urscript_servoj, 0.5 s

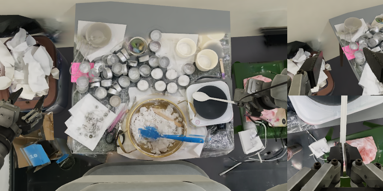R joints -131 -30 44 111 46 -23 -16, 282 -328 56, 1 7 -100, 98 -18 0, 7. L joints 120 -72 -66 -135 -21 26 32, 294 304 227, 76 -24 -60, -31 -95 -1, 60. Camera 137 -1 1196, 15 0 -99, -1 -100 0
servoj([-2.2866, -0.5180, 0.7637, 1.9335, 0.7975, -0.4058, -0.2775]) # right
rq_move(238) # right
servoj([2.1022, -1.2528, -1.1461, -2.3643, -0.3706, 0.4490, 0.5610]) # left
rq_move(103) # left

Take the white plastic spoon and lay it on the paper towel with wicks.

servoj([-2.1856, -0.5500, 0.7107, 1.9990, 0.8098, -0.4197, -0.2828]) # right
rq_move(255) # right
servoj([2.0596, -1.0933, -0.7290, -2.4277, -0.0241, 0.3944, 0.4511]) # left
rq_move(147) # left
